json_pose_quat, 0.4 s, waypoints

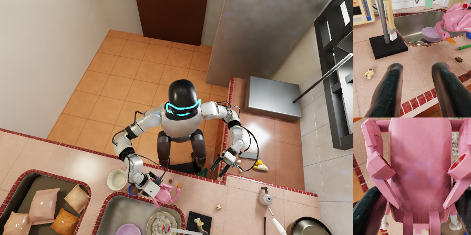R 304 -173 216, 31 35 -89, 72 -69 -2, 62. L 272 142 249, 66 -70 -27, -73 -69 2, 29. Camera 371 -66 1127, -43 5 -90, 12 99 0
{"right": {"position": [0.304, -0.173, 0.216], "rotation": [0.103, -0.893, -0.380, -0.216], "gripper": 0.062}, "left": {"position": [0.272, 0.142, 0.249], "rotation": [0.246, 0.733, -0.309, 0.554], "gripper": 0.029}}

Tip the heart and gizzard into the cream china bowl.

{"right": {"position": [0.308, -0.176, 0.223], "rotation": [0.101, -0.892, -0.375, -0.230], "gripper": 0.020}, "left": {"rotation": [0.247, 0.733, -0.309, 0.553], "gripper": 0.030}}
